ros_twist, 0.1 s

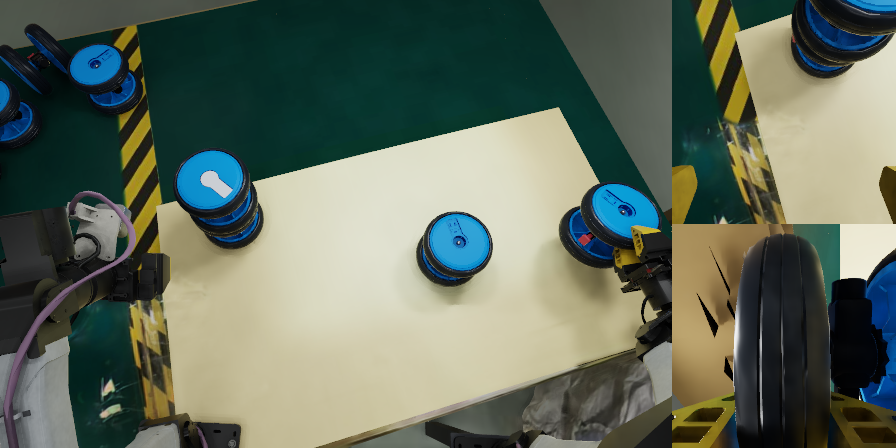R 397 -502 203, 96 24 -15, -17 6 -98, 33. L 274 358 304, 46 1 -89, 0 -100 -1, 94. Camera 109 26 956, 35 2 -93, 5 -100 0

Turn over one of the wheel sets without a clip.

right_twist: {linear: {x: -0.038, y: 0.008, z: -0.083}, angular: {x: 0.05, y: -0.03, z: 0.04}}
right_gripper: {position: 0.000}
left_twist: {linear: {x: 0.000, y: 0.000, z: 0.000}, angular: {x: 0.00, y: 0.00, z: 0.00}}
left_gripper: {position: 0.094}
